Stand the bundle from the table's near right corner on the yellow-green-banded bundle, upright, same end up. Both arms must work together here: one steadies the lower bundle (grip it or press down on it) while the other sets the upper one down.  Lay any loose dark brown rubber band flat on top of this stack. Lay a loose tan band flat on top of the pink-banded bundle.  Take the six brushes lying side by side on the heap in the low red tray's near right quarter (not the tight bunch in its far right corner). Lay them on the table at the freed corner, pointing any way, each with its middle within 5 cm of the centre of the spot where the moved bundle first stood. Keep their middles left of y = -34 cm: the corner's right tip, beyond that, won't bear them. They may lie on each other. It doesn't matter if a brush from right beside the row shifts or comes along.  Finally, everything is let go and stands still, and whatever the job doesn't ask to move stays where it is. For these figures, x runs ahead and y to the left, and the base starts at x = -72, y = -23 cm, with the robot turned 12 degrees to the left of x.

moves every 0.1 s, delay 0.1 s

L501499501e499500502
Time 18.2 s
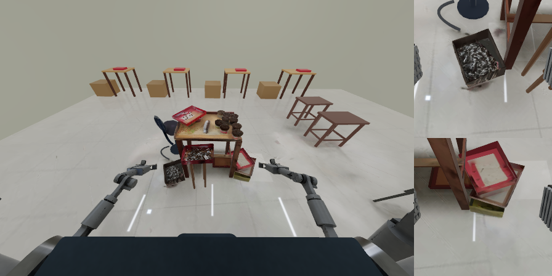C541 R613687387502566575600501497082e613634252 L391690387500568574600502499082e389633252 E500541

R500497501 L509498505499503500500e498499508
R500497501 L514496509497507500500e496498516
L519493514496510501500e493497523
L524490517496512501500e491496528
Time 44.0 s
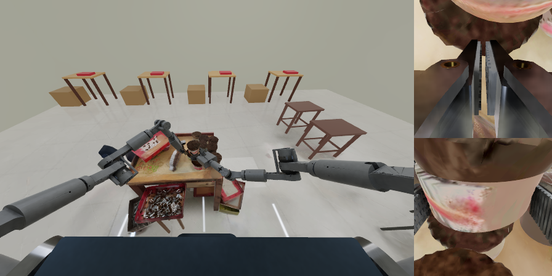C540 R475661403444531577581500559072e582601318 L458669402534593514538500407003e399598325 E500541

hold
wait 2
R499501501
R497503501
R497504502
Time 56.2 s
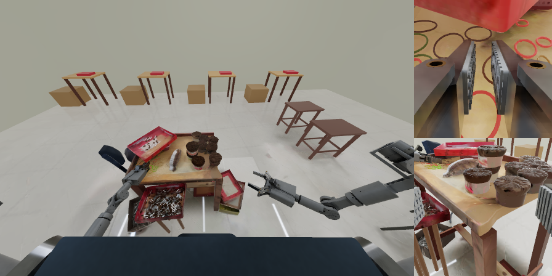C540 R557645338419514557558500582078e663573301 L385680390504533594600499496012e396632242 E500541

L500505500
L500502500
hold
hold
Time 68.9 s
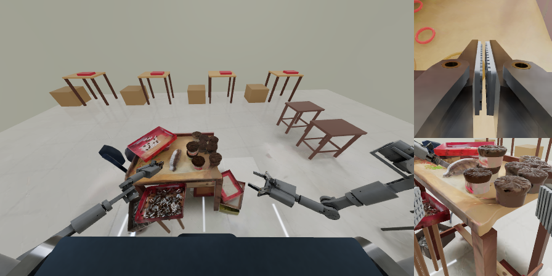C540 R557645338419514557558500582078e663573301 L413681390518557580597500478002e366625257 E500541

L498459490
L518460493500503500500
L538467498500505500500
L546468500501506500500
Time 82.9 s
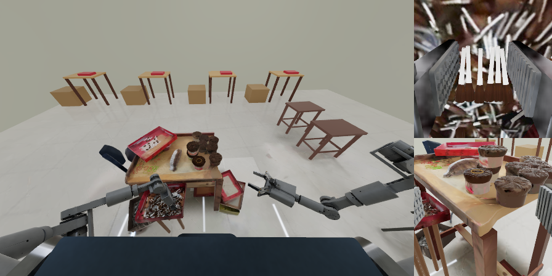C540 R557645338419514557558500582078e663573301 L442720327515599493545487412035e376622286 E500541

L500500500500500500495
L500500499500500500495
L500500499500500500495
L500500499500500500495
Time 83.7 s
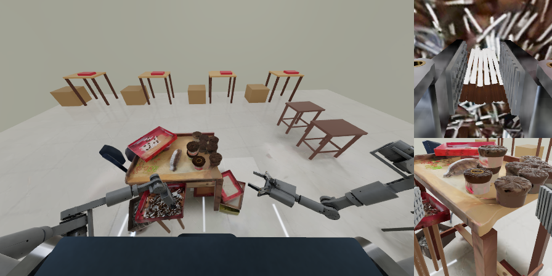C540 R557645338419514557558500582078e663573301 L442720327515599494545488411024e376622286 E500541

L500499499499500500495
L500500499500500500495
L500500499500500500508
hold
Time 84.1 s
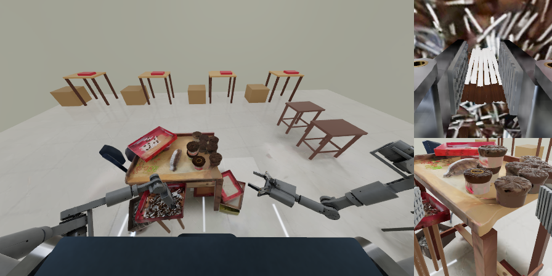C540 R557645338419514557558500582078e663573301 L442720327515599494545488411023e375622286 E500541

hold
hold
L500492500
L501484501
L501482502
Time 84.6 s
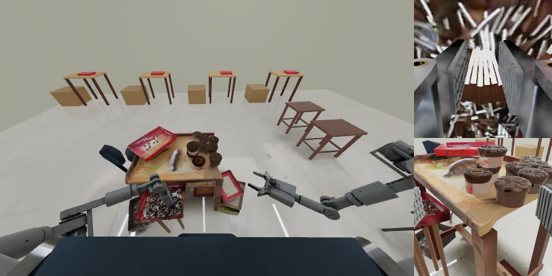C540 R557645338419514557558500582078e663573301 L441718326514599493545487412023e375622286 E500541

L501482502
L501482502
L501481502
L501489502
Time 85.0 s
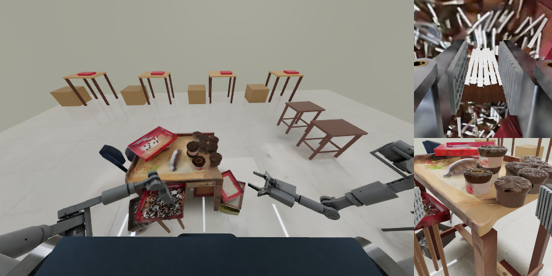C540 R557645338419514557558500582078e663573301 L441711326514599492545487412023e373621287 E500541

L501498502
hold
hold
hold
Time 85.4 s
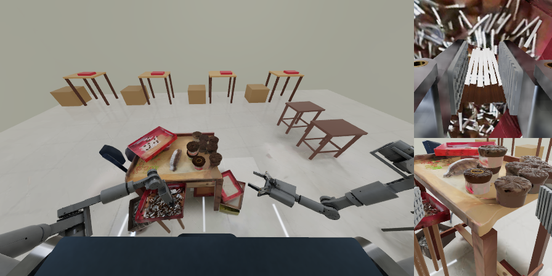C540 R557645338419514557558500582078e663573301 L442709326515599492545487412023e373620287 E500541

L503488504
L505477507501501499500
L507474510502502499500
L507474510502501499500
L508475511502501499500
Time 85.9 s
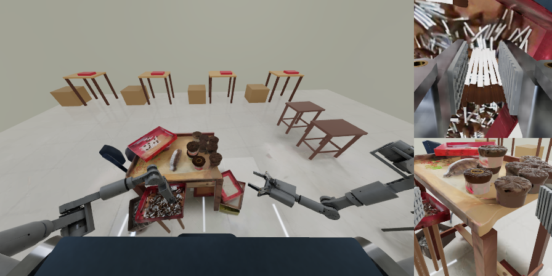C540 R557645338419514557558500582078e663573301 L444700329515599493543487411023e373619291 E500541

L509476511502502499500
L510476511
L510476512501501499500
L513477513502502498500
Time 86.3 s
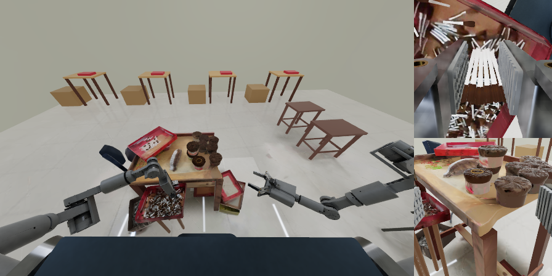C540 R557645338419514557558500582078e663573301 L447690333516599495541489410023e375617296 E500541

L514478513
L514478512502501499500
L515478513
L516480512501502499500
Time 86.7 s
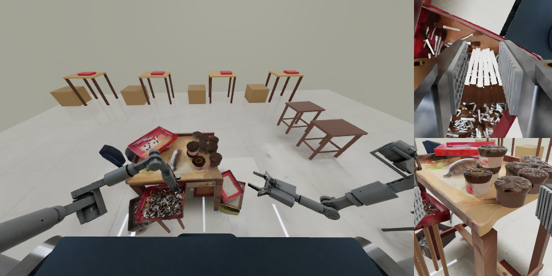C540 R557645338419514557558500582078e663573301 L453681339518598497539490409023e379614302 E500541

L518480513502502499500
L517481513502501499500
L518481512502502499500
L520484512
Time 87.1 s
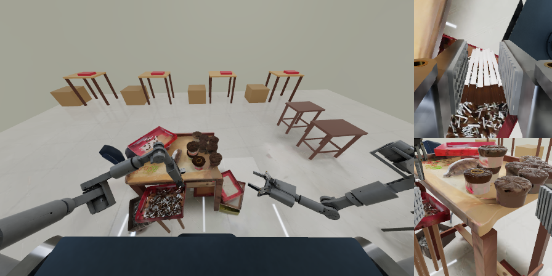C540 R557645338419514557558500582078e663573301 L460672344519598499537492407023e385611309 E500541

L522486513501501499500
L522487513502502498500
L522488513
L526493514501502499500
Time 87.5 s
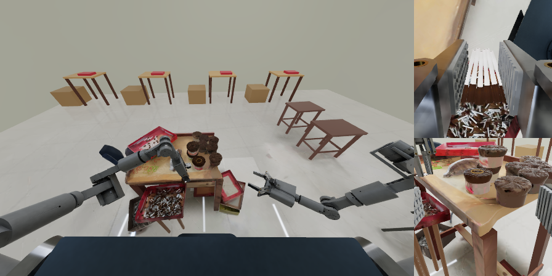C540 R557645338419514557558500582078e663573301 L469667349520598500535493407023e392608314 E500541

L531497515502502499500
L531499515502502499500
L520499509
L520503509501501499500e512490509
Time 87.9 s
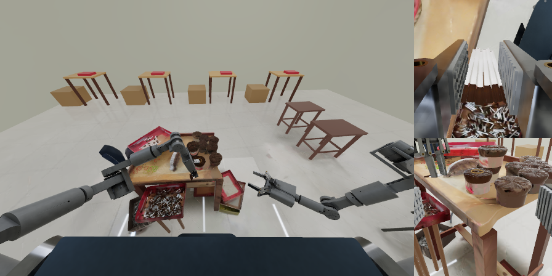C540 R557645338419514557558500582078e663573301 L481666355522597502532494406023e402604319 E500541

L528509512502501499500e517488510
L529509513502502500500
L519506508
L520506508501501499500
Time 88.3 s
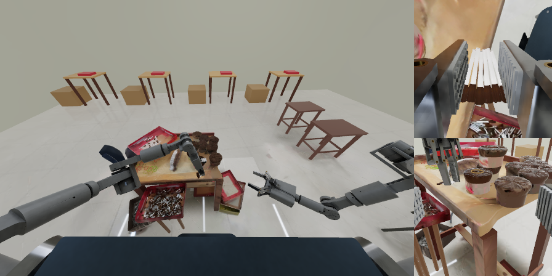C540 R557645338419514557558500582078e663573301 L492669359524597503531496405023e410600322 E500541

L527511510502502498500
L528512510502502499500e522487506
L519508507e515485508
L514506507501501500500
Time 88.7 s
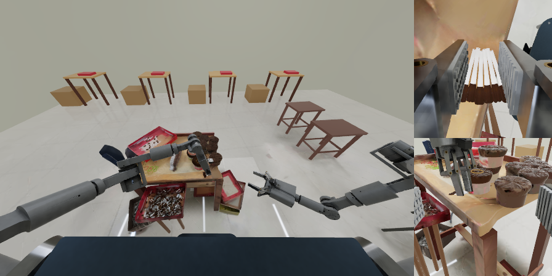C540 R557645338419514557558500582078e663573301 L502673363526597505528497404023e418597323 E500541

L516507507501501500500
L514506506501501500500
L512504504e509490504
L509504503e506490505
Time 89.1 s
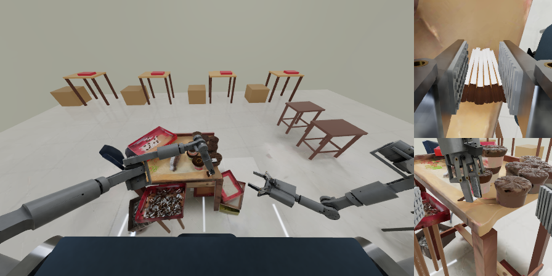C540 R557645338419514557558500582078e663573301 L509676365526596505527498404023e425594323 E500541

L506502504501501500500
L505502502
L505502501
L505502501
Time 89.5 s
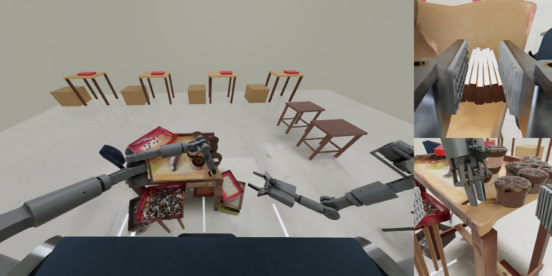C540 R557645338419514557558500582078e663573301 L511677367526596506527499404023e427591324 E500541

L505501502e502491505
L504501501501501500500e501490506
L502501504
L502501501
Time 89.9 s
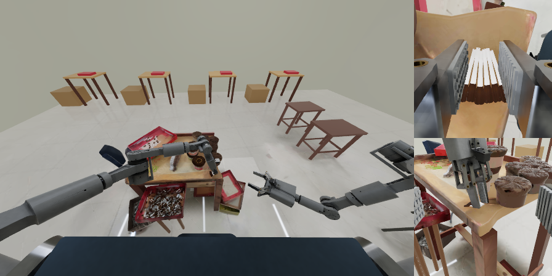C540 R557645338419514557558500582078e663573301 L513678367527596506526499403023e429588325 E500541

hold
hold
hold
L500502500
L500504501
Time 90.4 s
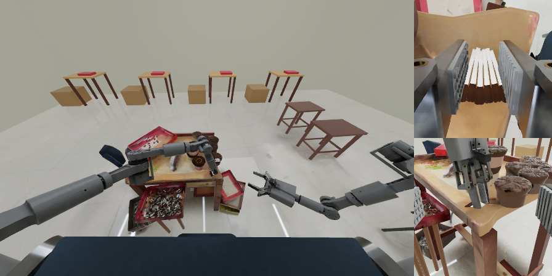C540 R557645338419514557558500582078e663573301 L513678368527596507526500403023e430588325 E500541

L500504501500500499500
L500503500
L500503499e499494504
L500503500e499493505
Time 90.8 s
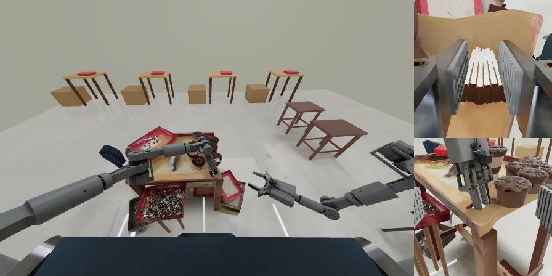C540 R557645338419514557558500582078e663573301 L514680368528596506526499403023e430588324 E500541

L499503501
L500503500500500500495
L499504500500500500495
L500504500500500500495
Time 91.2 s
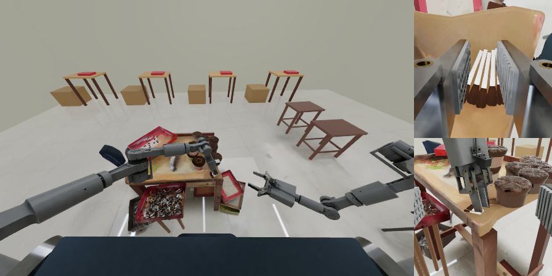C540 R557645338419514557558500582078e663573301 L514681368528596507526499403017e430587325 E500541

L500503500500500500495e501494503
L500503500500500500495e500493504
L500500500500500500495
L500500500500500500495
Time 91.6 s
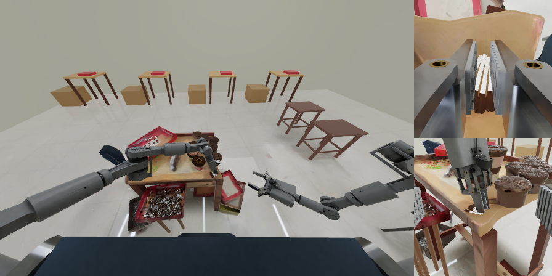C540 R557645338419514557558500582078e663573301 L515681368528596507526499403009e430586326 E500541

L499501501500500500495
L499499500
hold
L500500499500500500516
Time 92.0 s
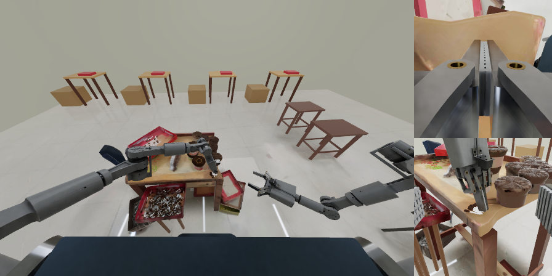C540 R557645338419514557558500582078e663573301 L515681368529596507526499403000e430586326 E500541

L500500499500500500516
L500500500500500500514
hold
hold
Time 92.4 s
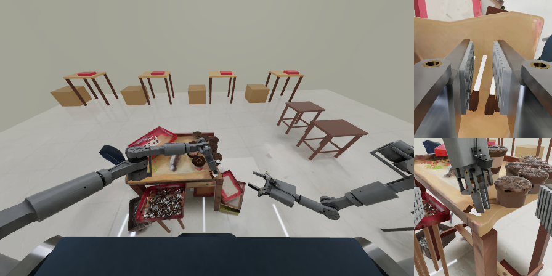C540 R557645338419514557558500582078e663573301 L515681368529595507525499403014e430586326 E500541

hold
hold
L499480500
L500460500
L493462499
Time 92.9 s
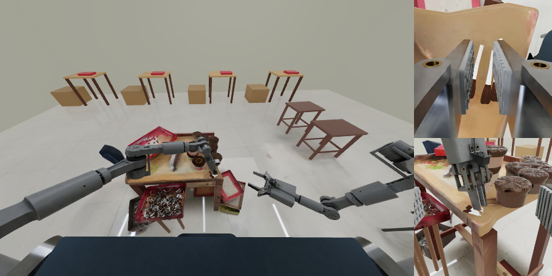C540 R557645338419514557558500582078e663573301 L513677367528596506526499403014e427584328 E500541

L486470495
L483474494
L484474494
L491485497e487489508
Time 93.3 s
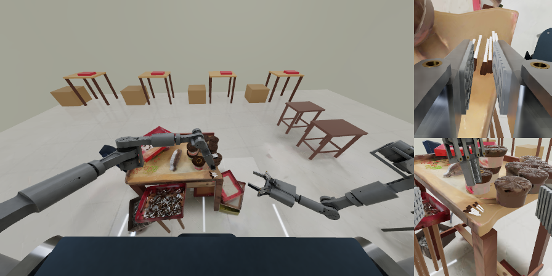C540 R557645338419514557558500582078e663573301 L508663365528596507526499403014e418579334 E500541

L498496501e497493504
hold
hold
hold
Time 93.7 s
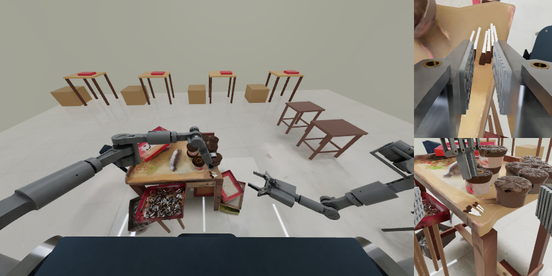C540 R557645338419514557558500582078e663573301 L507661365528596506526499403014e415577336 E500541

hold
hold
hold
hold
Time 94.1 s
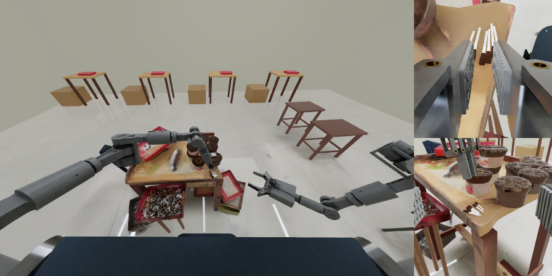C540 R557645338419514557558500582078e663573301 L507661365528596506526499403014e415577336 E500541

hold
hold
hold
hold
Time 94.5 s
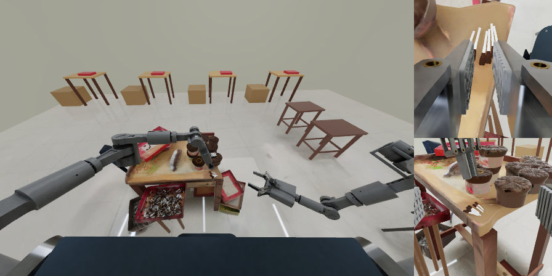C540 R557645338419514557558500582078e663573301 L507661365528596506526499403014e415577336 E500541

hold
hold
hold
hold
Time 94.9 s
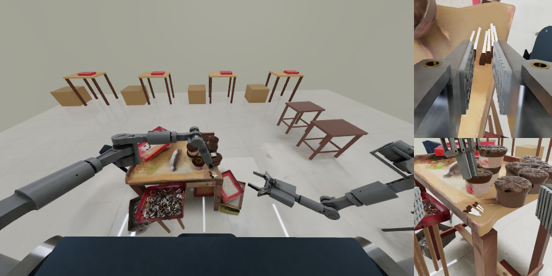C540 R557645338419514557558500582078e663573301 L507661365528596506526499403014e415577336 E500541

done
